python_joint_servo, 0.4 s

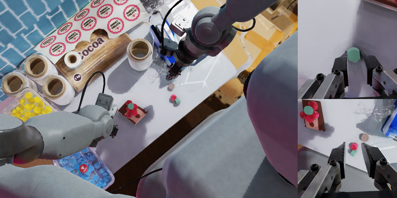R joints -4 46 -88 101 115 -15 28, 268 -76 133, 0 31 -95, 30 -91 -30, 26. L joints -2 -66 115 -81 -91 19 -16, 273 186 15, 0 0 -100, -85 -53 -1, 18. Camera 101 143 1280, 13 -10 -99, -62 -78 0
right.servo_j([-0.071, 0.794, -1.527, 1.768, 2.004, -0.263, 0.485])
right.gripper.move(0.026)
left.servo_j([-0.027, -1.153, 2.010, -1.410, -1.582, 0.336, -0.284])
left.gripper.move(0.018)

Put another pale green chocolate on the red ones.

right.gripper.move(0.027)
left.servo_j([-0.061, -1.136, 2.009, -1.465, -1.589, 0.350, -0.303])
left.gripper.move(0.011)
